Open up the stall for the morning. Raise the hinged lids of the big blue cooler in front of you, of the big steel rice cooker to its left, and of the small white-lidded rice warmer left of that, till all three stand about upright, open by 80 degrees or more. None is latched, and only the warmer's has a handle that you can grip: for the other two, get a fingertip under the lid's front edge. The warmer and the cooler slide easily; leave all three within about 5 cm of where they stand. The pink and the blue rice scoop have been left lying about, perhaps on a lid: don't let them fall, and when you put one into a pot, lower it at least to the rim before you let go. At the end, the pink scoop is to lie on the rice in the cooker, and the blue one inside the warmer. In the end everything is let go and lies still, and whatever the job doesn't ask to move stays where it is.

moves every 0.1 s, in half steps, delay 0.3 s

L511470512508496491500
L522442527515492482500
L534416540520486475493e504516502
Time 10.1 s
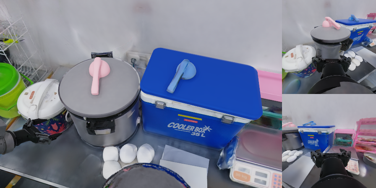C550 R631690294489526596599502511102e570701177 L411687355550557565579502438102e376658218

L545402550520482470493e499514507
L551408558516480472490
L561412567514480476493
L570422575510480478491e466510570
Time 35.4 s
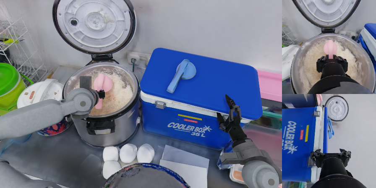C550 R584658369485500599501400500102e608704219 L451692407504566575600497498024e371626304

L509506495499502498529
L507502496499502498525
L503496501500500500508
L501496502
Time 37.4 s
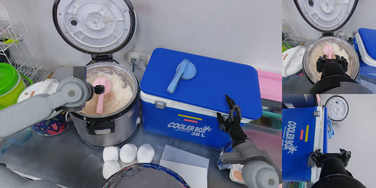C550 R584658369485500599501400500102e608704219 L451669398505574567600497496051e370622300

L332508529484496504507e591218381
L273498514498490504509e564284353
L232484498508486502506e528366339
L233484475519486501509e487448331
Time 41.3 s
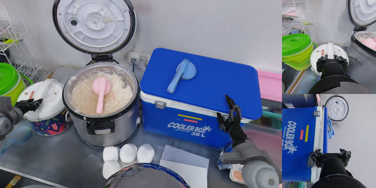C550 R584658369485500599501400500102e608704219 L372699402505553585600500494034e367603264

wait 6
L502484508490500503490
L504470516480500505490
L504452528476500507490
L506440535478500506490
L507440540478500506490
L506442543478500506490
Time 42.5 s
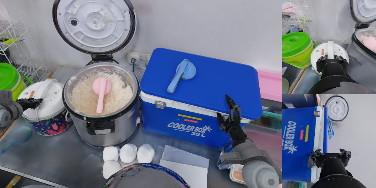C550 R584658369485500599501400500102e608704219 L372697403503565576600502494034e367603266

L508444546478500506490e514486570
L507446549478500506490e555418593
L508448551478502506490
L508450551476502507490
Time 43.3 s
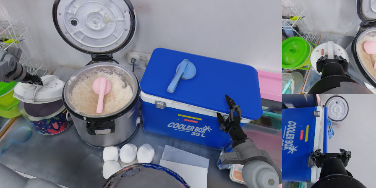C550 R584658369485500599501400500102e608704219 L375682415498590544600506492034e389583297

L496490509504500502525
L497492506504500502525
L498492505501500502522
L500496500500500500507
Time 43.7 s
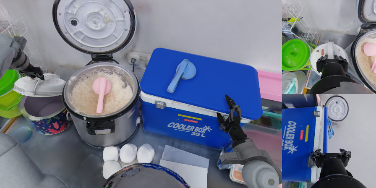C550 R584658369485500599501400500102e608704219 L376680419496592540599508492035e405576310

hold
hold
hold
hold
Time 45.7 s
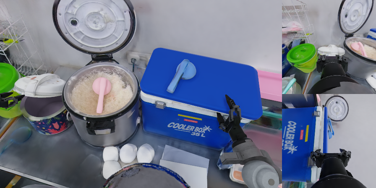C550 R584658369485500599501400500102e608704219 L365677384519548586598501478057e383579261

L513514568
L513474564
L511458551498498501500
L509438557498494501500
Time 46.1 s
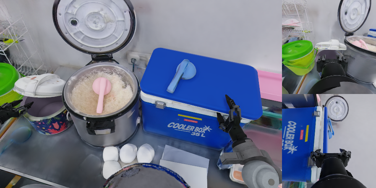C550 R584658369485500599501400500102e608704219 L367687394520540589598500478057e374589266

L516418569498494501500
L522418579498494501500
L522422587498494501500
L523434593498494501500
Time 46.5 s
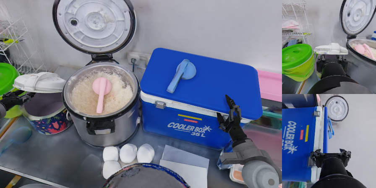C550 R584658369485500599501400500102e608704219 L370678405517544588598499481057e374589269

L525440596498494501500
L526454598497494499500
L525460601497494499500
L520472597
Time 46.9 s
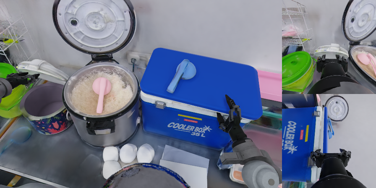C550 R584658369485500599501400500102e608704219 L373666422512547587599500487057e375590275

L518478589500494500500
L506488552
L504490519e497514511
Le493512499
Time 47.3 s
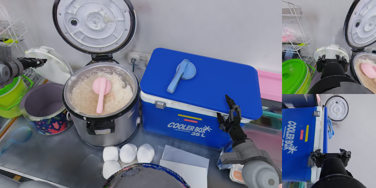C550 R584658369485500599501400500102e608704219 L378661440508550586600500491057e375594286

hold
hold
hold
L497480470
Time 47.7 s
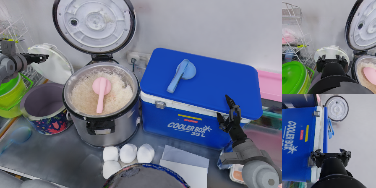C550 R584658369485500599501400500102e608704219 L378660443507549587600501491057e375596289

L494462437
L532460427497504499500
L576472431495508498500
L613486452494512501500
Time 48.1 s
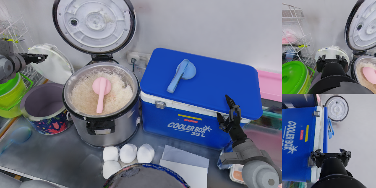C550 R584658369485500599501400500102e608704219 L377655437507548587600500492057e375593285

L629496468494514501500
L642500475494514501506e505492497
L637498475494514501506e504494502
L643496472496514500506
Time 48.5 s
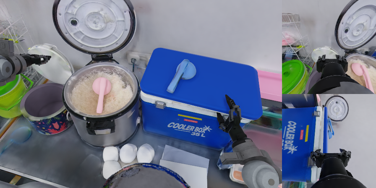C550 R584658369485500599501400500102e608704219 L396650428512551585599500486057e377586276

L636498471497514502500
L638498468497514502500
L634498468497514502500
L635496467498514501505
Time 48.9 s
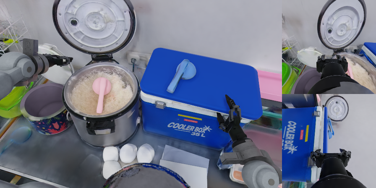C550 R584658369485500599501400500102e608704219 L423648423519553583597500477064e380584277

L633498466498514501505e516490528
L633498463498514501505e518490531
L634498461498514501500
L634498461498514501500
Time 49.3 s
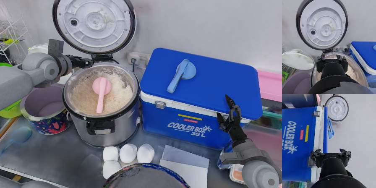C550 R584658369485500599501400500102e608704219 L449646417526553581595500469068e384580282

L631498460500514500500
L627498460501514502505e536482539
L628498457501514502505e538486543
L629496456500514500500
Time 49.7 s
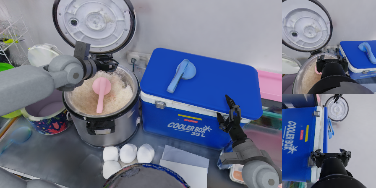C550 R584658369485500599501400500102e608704219 L476644410533553578592499461070e391576288

L628496455500514500500
L627496456502514499500
L627498456502514499500e548496553
L625502457502512499500e548504560
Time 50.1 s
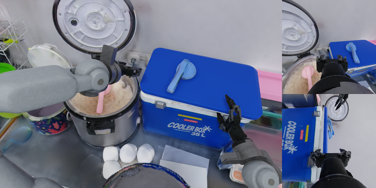C550 R584658369485500599501400500102e608704219 L501642402540553575588500453074e400572296

L628500457501512497500
L608504464502512499500
L585504472503508501500e545510546
L543506487e516518537
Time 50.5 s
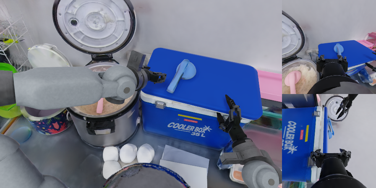C550 R584658369485500599501400500102e608704219 L527642393547551572584499446074e411569305

L517504493
hold
L498504501
L498504501
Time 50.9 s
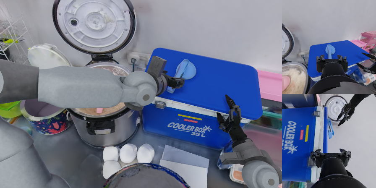C550 R584658369485500599501400500102e608704219 L538642390550550571582500443074e419570312

L498504501
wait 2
L510522517499500498491
L520544535500502496491
L526554542498500497486e522540559
L527546544498500497491e522542559
L530530541500500496490
L527524535499500498493
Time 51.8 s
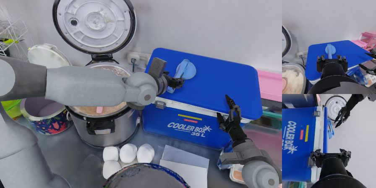C550 R584658369485500599501400500102e608704219 L541649395551550570582499442064e422573317

L517512518500500500469
L505502509500500500472e501510511
L503500501500500500481e497508506
L502500499500500500495
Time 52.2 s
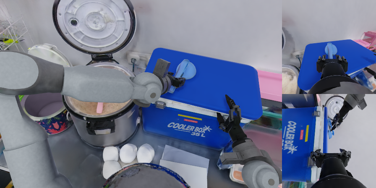C550 R584658369485500599501400500102e608704219 L546654402551549570582497442046e426578324

hold
hold
hold
L502498499500500500472
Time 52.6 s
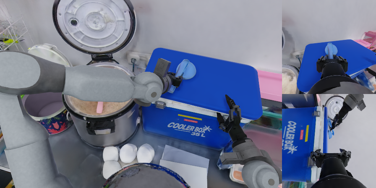C550 R584658369485500599501400500102e608704219 L546654402551549570582497442028e426579325

L502498499500500500472
L502498499500500500473
hold
hold
hold
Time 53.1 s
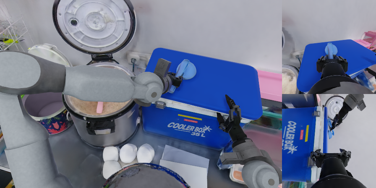C550 R584658369485500599501400500102e608704219 L546654402551549570582497442028e425578324

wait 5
L498466501
L497430502
L453426518498502501490
L406454528493504504490e402526477
L371482541491502505490e385546480
L375490534490502503490
L371496532490502503490
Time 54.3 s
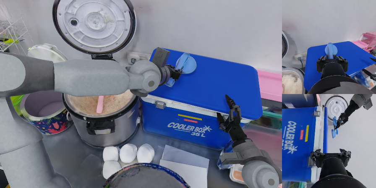C550 R584658369485500599501400500102e608704219 L533643405551554567580498440028e414580319

L368498531490502503490
L364504529490502503490
L365504526492502502490
L366508523490500503490e444526454
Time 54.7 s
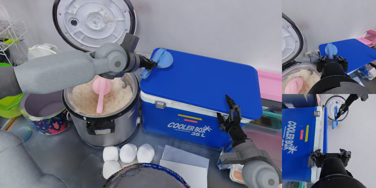C550 R584658369485500599501400500102e608704219 L511642410551559562579497438028e397587313

L367508521490500503490e474478439
L363508518491500505490
L356510518492498507490
R501476502503502501500 L359508511490498506490e511454450
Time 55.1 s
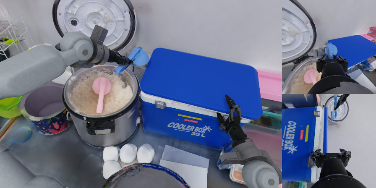C550 R584658369485500599501400500102e608704219 L484643414551565557577495436028e386591304

R501452502505502502500 L360508508490498506490e517456461
R503410510512504500500 L357504508491496508490
R506376519519506501500 L358506505489494509490
R510362526523508501500 L360504501489494509490e514480488
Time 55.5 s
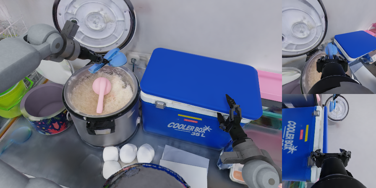C550 R584656370486501599502400501103e608704223 L457645415549571552577494436028e385584294

R512370533522508502500 L359504499489492509490e519476494
R517376541521508500500 L358506498489492509490
R518380547521508500500 L359510495488492511490
R522390559519508501500 L362522496486492512490
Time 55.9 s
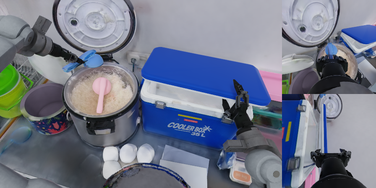C550 R586634375491490599502401490103e611702238 L429647414542578546579493439028e387580292

R526396566519508501500 L364528495485492511490e532490540
R529406575519508501500 L366546495484490512490e534496552
R530414582517508502500 L366558498482488517490
R534426591517508502500 L382580496479490516490
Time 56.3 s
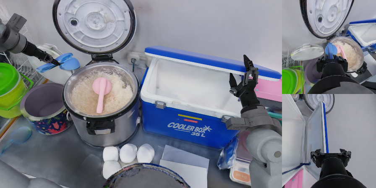C550 R589612386496477597501403477103e612697258 L403650413535585540582493442028e391579296

R535434598516508500500 L395594498481492515490
R536448604516508500500 L414612494479496516490
R536458608516510500500 L430620489479498516490e516548569
R539472613514510501500 L459622493485500511490e511544551
